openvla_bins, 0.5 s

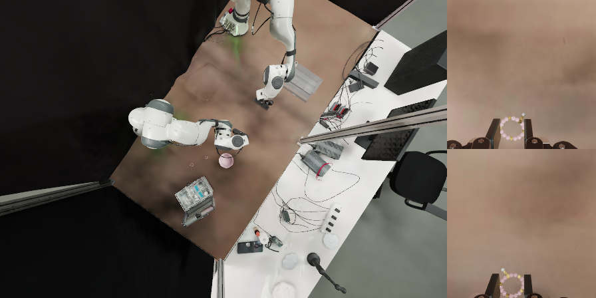R 80 -33 1220, 0 3 100, 87 49 -1, 25. L 312 -372 1219, 0 2 100, -81 -59 2, 26. Camera 1294, 0 -3 -100

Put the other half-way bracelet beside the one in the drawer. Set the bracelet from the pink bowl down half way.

152 76 134 128 128 128 0 174 97 116 128 128 128 1
